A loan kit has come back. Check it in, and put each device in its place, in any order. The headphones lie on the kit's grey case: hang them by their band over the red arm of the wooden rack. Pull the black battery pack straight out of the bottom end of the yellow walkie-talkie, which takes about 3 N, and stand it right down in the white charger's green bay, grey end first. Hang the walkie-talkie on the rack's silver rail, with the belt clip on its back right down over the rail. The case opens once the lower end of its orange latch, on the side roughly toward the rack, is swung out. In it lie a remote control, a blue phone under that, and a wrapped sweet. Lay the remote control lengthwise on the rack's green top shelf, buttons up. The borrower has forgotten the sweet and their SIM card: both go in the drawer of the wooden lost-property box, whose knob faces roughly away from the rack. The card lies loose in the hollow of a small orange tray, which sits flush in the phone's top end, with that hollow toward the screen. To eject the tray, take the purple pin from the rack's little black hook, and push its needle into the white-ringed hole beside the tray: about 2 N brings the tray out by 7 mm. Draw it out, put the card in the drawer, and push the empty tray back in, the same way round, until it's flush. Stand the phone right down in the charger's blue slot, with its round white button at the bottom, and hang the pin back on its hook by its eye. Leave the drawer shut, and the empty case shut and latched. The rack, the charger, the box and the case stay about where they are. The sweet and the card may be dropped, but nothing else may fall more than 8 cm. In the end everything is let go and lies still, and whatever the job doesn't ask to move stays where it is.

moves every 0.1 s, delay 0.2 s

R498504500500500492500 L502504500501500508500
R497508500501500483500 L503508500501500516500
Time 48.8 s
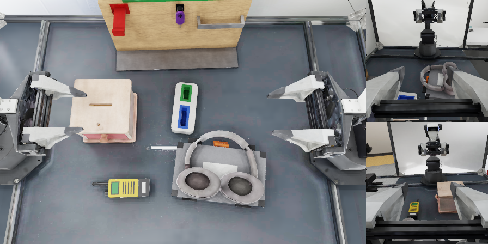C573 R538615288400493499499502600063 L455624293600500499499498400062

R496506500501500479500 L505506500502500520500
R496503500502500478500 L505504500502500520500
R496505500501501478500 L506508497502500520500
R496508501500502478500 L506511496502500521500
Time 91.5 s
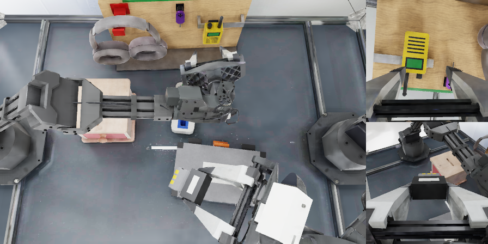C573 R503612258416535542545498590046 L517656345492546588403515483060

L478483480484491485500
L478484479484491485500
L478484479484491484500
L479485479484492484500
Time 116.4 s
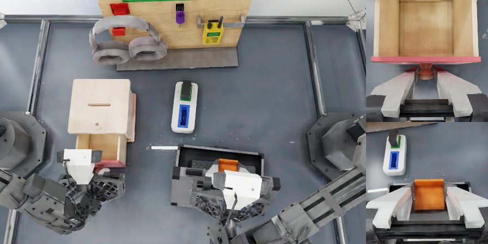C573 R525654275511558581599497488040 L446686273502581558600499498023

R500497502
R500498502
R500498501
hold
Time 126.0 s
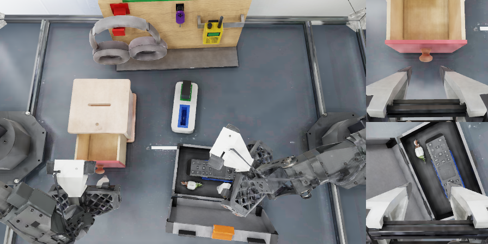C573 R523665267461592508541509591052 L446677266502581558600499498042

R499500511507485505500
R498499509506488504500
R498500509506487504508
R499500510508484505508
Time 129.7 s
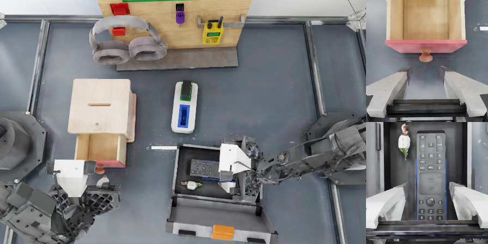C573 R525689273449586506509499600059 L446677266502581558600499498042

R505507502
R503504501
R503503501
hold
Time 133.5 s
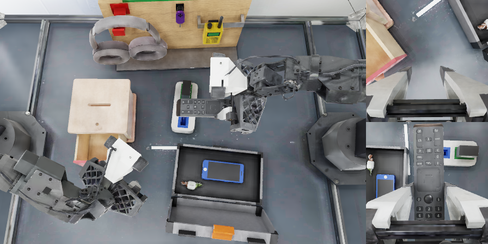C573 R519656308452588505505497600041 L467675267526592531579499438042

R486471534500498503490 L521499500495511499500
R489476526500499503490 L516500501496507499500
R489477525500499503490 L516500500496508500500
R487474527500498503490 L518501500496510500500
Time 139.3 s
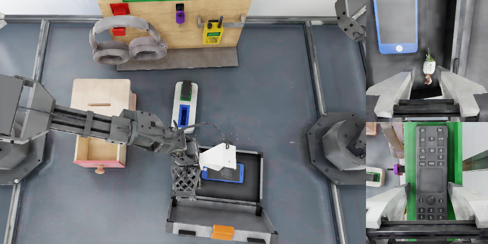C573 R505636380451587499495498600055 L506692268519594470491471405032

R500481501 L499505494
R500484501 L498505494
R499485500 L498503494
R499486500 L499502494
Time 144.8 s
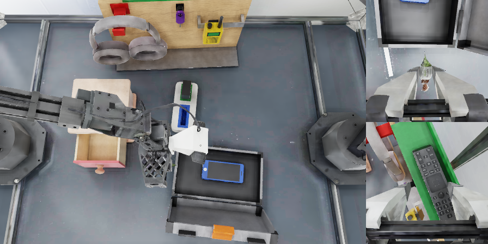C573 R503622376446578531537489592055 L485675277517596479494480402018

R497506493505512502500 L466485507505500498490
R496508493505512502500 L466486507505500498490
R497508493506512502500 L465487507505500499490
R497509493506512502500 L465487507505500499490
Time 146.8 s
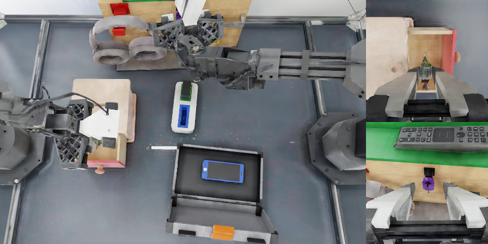C573 R500642362490549587599498512042 L446668289519598498499498400018

R496515497504506498500 L502508495
R496514497504505498500 L502508495
R497514497504505498500 L502507495
R497514497504505498500 L502507495
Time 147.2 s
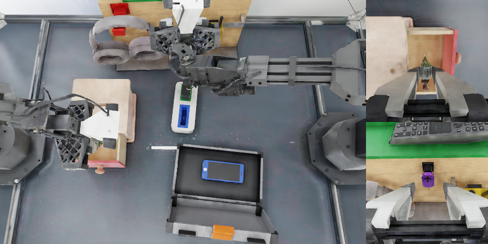C573 R500645361496547588600500504042 L446670289519598498499498400018

R497512498504504498500 L502506496
R497509499503502497500 L502505496
R497507500503500497500 L502504496
R498507500502500497500 L502504496
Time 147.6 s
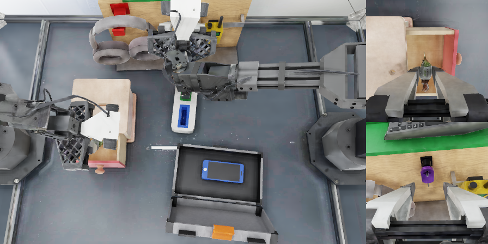C573 R500647360501545589600501499042 L446671289519598498499498400018

R497506500502499497500 L502504496
R498506500502499496500 L502502496
R498504500502499497500 L502501496
R498503500 L502500497
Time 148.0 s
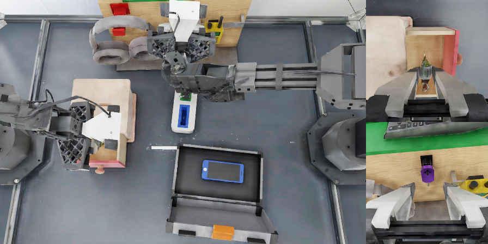C573 R500648360501545589600500499042 L446672289518598498499498400018

L502498497
L502498498
hold
L502499499
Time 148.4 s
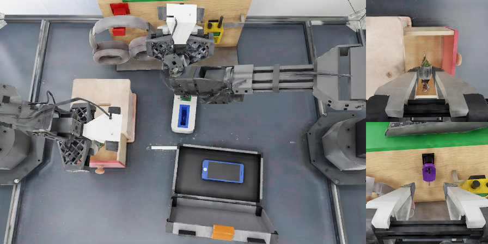C573 R499649360501543590600499499042 L446672289517598498498498400018

L502499500
hold
hold
hold
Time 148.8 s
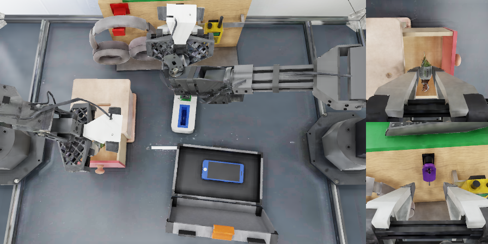C573 R499649360501543590600499499042 L447672288518598498498498400018

hold
R501501502 L500500500501500500514
R501502504 L500500500501500500513
R501504506 L499500500501500501510
R501505507
R503505509 L507487497
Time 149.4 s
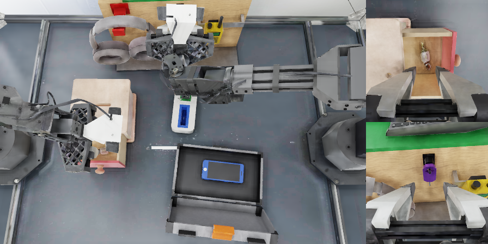C573 R499649360501543590600499500042 L447672288518598498498499400030

R503505510 L514475494500501500500
R503504509 L515473493
R503504508 L522487491500502501500
R502503507 L531500489
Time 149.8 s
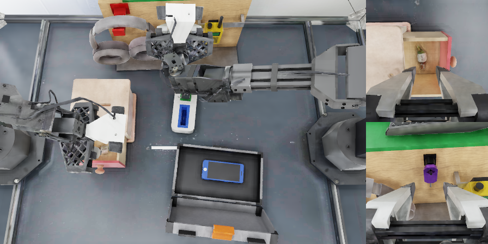C573 R499650362501543590600498500042 L451665287517598498497499400030

R503504508 L536507486500503501500
R503503506 L525505491
R503503506 L527506492500502500506
R503503507 L532508492500501500506
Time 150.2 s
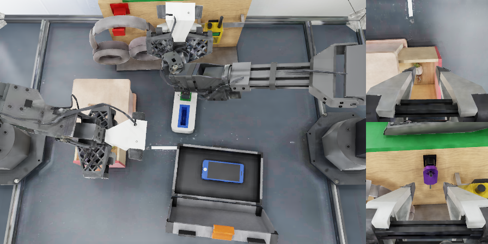C573 R499651364501543590600498500042 L462667284516599498495499400031

R503504508 L538509491500502500500
R503503507 L526505493
R503502507 L527505494500502499505
R502503506 L533507493500502499505
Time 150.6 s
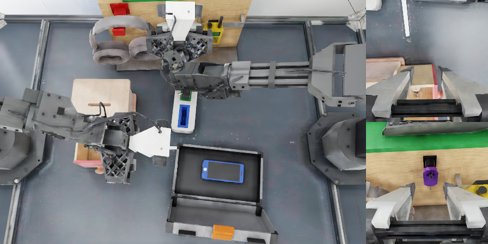C573 R499652365501543590600498500042 L472670282515599498494499400036

R502502508 L539509493
R503502507 L527504495
R502501507 L527504495500502499506
R502502507 L532505494500502499506
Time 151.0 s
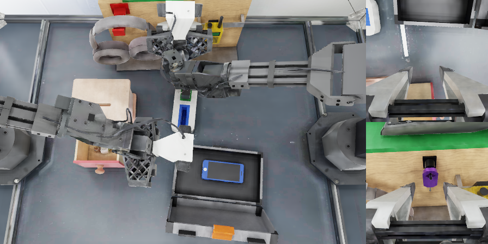C573 R499652366501543590600498500042 L483674280515599498493499400040

R502502508 L538508493
R502501507 L526503495
R502501507 L526503496500501500506
R501501507 L532504495500502500506
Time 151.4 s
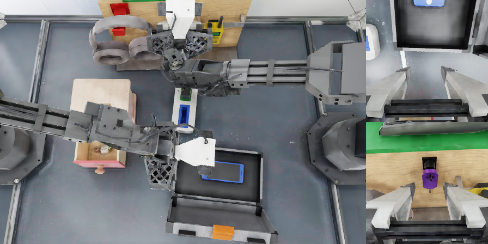C573 R499653367501543590600498500042 L493678279514599498492499400045

R502501508 L538506494
R502501507 L527501496
R502500505 L527500496500501498506
R501499504 L533501496500501498506
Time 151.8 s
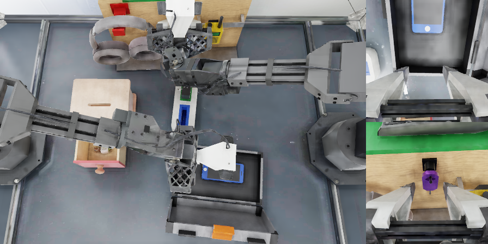C573 R499654368501543590600498500042 L504681278513599498490499400050

R501499504 L536503495
R501500503 L527499497
R501500502 L523497498500501499507
L522495498500501498507
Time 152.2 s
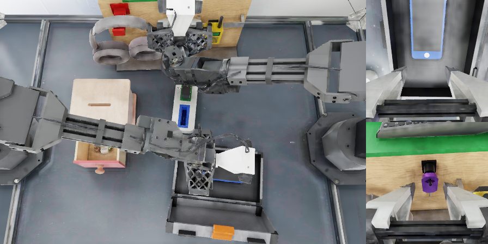C573 R499653369501543590600498499042 L515686276513599498490499401057

L521495497
L518493498
L515492499
L512492500
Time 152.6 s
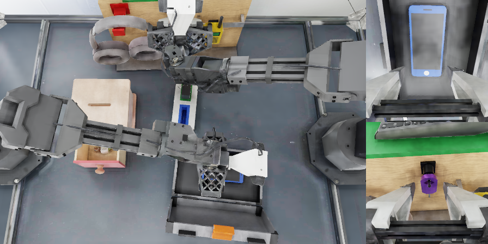C573 R499653369501543590600498499042 L521688276513599498490499401062

L511491500499501498500
L511490500
L511490499
L511489500
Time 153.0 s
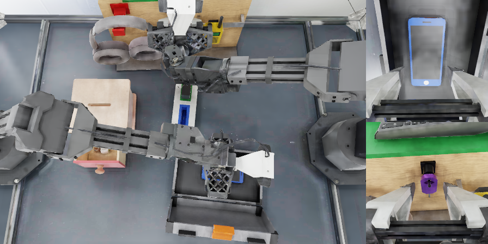C573 R499653369501543590600498499042 L525689275513599497489499401062

L508489501
L505487501
L503487502
L503487502
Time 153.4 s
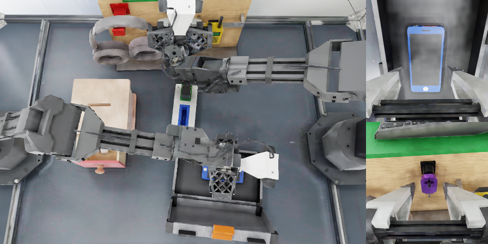C573 R499653369501543590600498499042 L526690275512599497489499401062

L503487502
L503487502
L503488502
L503489502
L502489502
L502490501
L502492501
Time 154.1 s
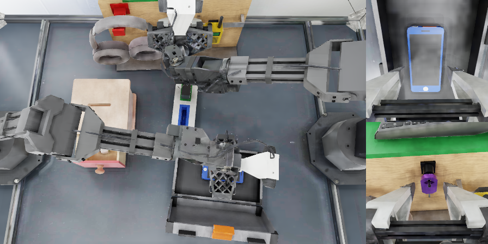C573 R499653369501543590600498499042 L527689275513599497488499401062

L501496501
L500499501
L500499501
hold
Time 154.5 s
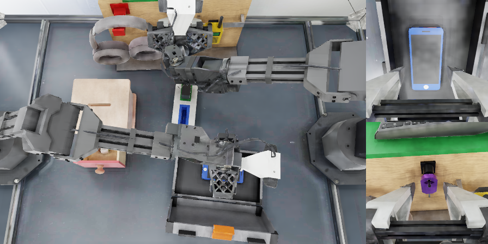C573 R499653369501543590600498499042 L527687275514599497488499401062

hold
hold
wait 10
R500500500500500500467
R501500500500500500467
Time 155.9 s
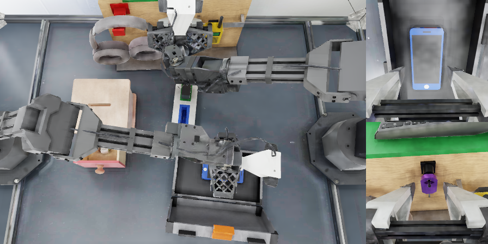C573 R499653369501543590600498499042 L527686275515599497488499401062

R500500500500500500480
R500500500500500500488
R500500500500500500488
R500500500500499500488
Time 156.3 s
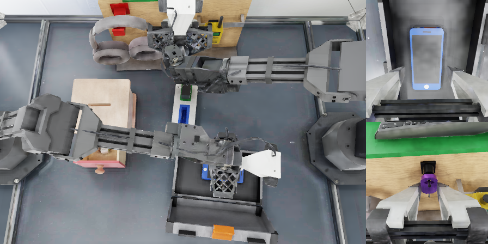C573 R499653369501543590600499500021 L527687275514599497488499401062

hold
hold
hold
hold
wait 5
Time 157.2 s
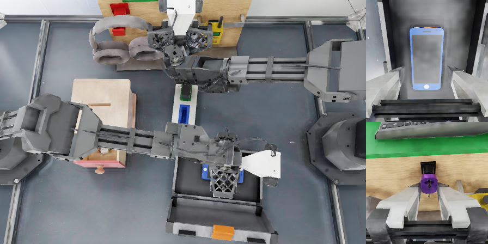C573 R499653369501543590600498500021 L527687275514599497488499401062

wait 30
R500499499 L501502500
R501498499 L501503499501501500500
R501496499501499499490 L501506500
R500494498 L501508499
R500493496 L501510499
R499493493 L501512498
R499492491 L500514498
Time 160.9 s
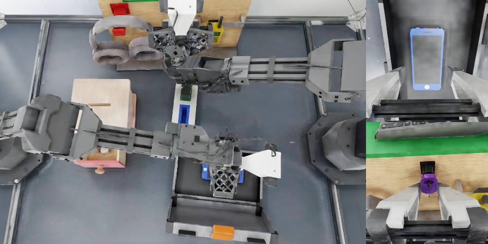C573 R500653369501543590600498500021 L527687275515599497488499401062

R497492489 L499516498500501502500
R498492488 L499518498500501503500
R498492487 L499519498500501503500
R498492486 L500518499
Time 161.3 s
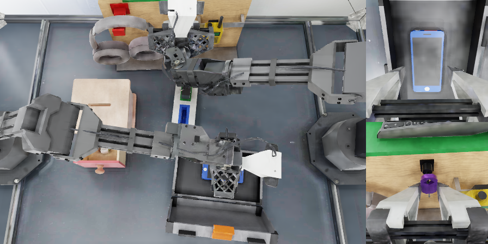C573 R500652366501543590600498500022 L528688275515599497488499401062

R498492486 L500517499
R499484478 L501515499
R499480473 L501515499
R498478472 L500515499
